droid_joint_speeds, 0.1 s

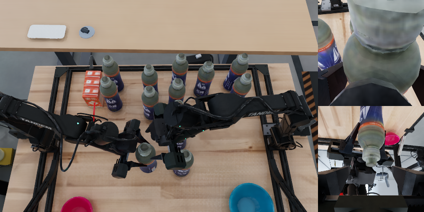R joints 9 106 113 -51 -1 0, -84 34 309, -14 72 -68, -98 -18 1, 79. L joints -13 77 51 -7 -1 0, -90 58 203, -18 -82 -54, -98 22 0, 64. Camera -293 4 1018, 42 1 -91, -1 -100 -1

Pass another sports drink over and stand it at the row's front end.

[-0.02, 0.00, 0.04, -0.04, -0.01, -0.01, 0.00, 0.00, 0.00, 0.00, 0.00, 0.00, 0.00, 0.71]
